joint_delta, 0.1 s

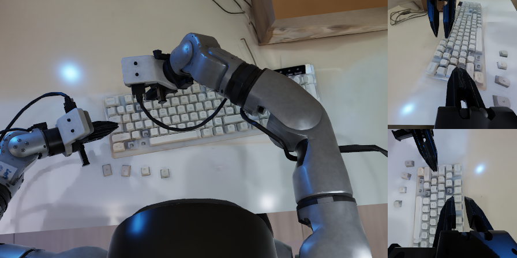R joints -84 -15 73 38 39 28 49, 308 86 47, -7 58 -81, 100 9 -2, 19. L joints -33 80 -67 15 -54 -29 -44, 245 161 29, 28 -82 -50, -95 -31 -1, 0. Camera 105 7 689, 19 -1 -98, -7 -100 0

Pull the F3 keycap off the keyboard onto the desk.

R497511505529492487509499 L504498494505504507500500
